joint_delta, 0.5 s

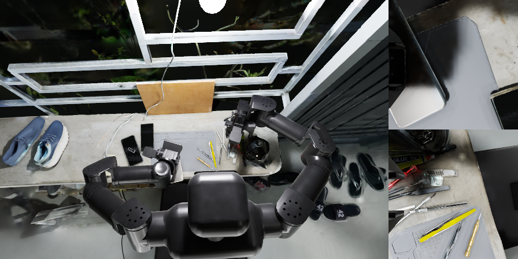R joints -65 -47 83 -95 3 -24 86, 380 -164 126, -25 9 -96, 34 94 0, 40. L joints -50 52 -98 -138 152 -70 72, 276 157 34, 0 0 -100, 94 -35 0, 45. Camera 68 53 1216, 32 -2 -95, -7 -100 0

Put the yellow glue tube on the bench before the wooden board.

R500500500500500500500501 L503497499505499500497511
